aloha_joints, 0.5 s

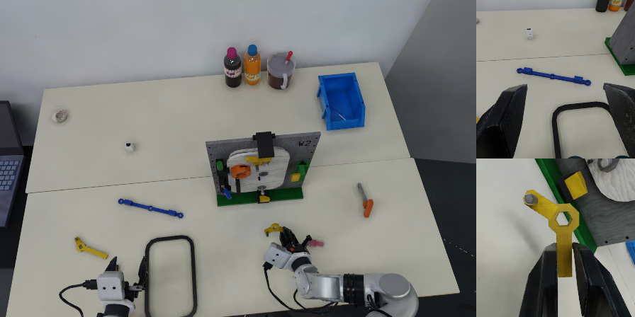R joints -56 -60 83 -32 48 38 -49, 317 -101 58, 86 21 -46, 50 -47 73, 12. L joints 31 51 50 -44 -73 43 2, 251 278 180, 94 -8 -33, -8 -100 1, 61. Camera 79 22 1017, 44 -2 -90, -8 -100 -2
[0.535, 0.890, 0.877, -0.767, -1.274, 0.755, 0.034, 0.74, -0.981, -1.048, 1.446, -0.551, 0.834, 0.671, -0.849, 0.14]

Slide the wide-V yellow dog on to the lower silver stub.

[0.535, 0.890, 0.877, -0.767, -1.274, 0.755, 0.034, 0.75, -0.905, -0.848, 1.483, -0.173, 0.426, 0.473, -0.939, 0.00]
